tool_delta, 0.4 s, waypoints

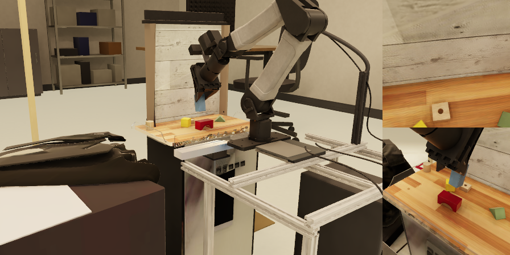R 33 223 1253, -38 60 70, 88 0 47, 24. Camera 324, 0 25 97, 100 -1 0

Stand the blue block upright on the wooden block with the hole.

R525491518508517494476
